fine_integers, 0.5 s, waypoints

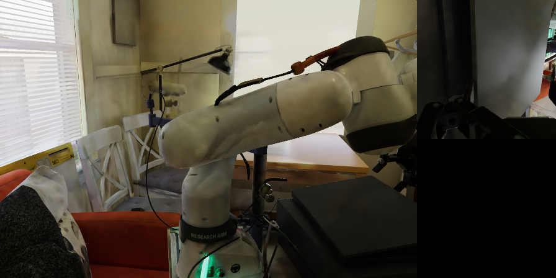R 515 89 168, -68 4 -73, -73 6 68, 88. Camera -92 -683 493, 14 96 -23, 99 -14 0
51519,8850,16807,17204,-18580,-7124,8798

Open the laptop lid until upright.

52127,8808,16073,16970,-18285,-7516,8768
